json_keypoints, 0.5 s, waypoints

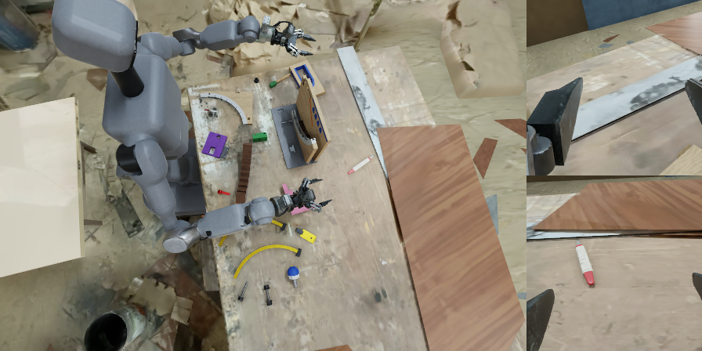R 659 -334 154, 92 26 -29, 28 -96 1, 88. L 677 319 218, 95 -28 -11, -30 -94 -19, 66. Camera 379 -507 1088, 3 26 -96, 100 -8 1
{"right": {"points": [548.4, -365.5, 189.2, 644.0, -282.2, 153.8, 673.8, -386.2, 155.1]}, "left": {"points": [562.5, 352.7, 231.1, 664.3, 279.1, 209.6, 689.7, 359.4, 225.8]}}

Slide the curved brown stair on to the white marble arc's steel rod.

{"left": {"points": [559.5, 291.6, 309.4, 650.3, 203.0, 298.4, 675.9, 263.6, 352.7]}}
